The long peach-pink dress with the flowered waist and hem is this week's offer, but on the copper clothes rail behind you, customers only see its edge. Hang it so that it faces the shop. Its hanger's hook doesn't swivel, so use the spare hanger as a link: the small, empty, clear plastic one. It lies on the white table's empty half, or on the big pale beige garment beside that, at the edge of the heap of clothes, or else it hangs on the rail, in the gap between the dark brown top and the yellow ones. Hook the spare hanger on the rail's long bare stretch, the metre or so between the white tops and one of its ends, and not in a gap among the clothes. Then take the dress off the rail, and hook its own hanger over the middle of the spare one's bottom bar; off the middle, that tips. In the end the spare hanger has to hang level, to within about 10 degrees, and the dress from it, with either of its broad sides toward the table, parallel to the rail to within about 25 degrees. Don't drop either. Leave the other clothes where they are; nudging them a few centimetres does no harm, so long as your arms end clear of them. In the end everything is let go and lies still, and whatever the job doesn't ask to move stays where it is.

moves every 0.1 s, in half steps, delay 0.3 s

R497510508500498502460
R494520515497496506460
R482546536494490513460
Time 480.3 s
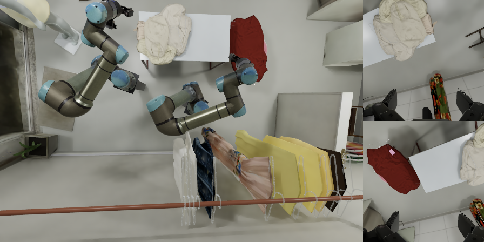C600 R612784307519588544408500538088 L445780372520586547408501538088

R476566551491488517460
R465590569487484520476
R460602577484482522485
R455610580480480523500
R455610580481482521500
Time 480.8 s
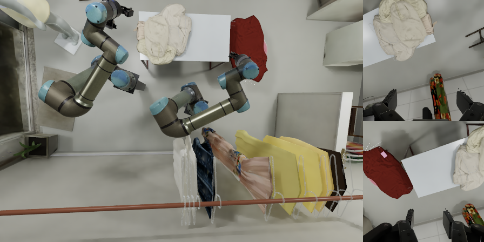C600 R609793314509591541406495533042 L445780372520586547408501538088

R455610580481484519500
R455608580481484517500
R454608578479486515500
R453606580480486513500
R453606580480486509500
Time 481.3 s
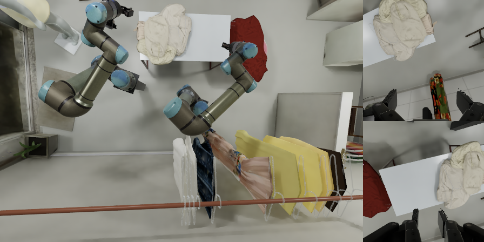C600 R600817332489595528404483522032 L445780372520586547408501538088

R455608580480486509500
R454608578481488505500
R456608578483488505500
R454610576486488502500
R456610576486488502500
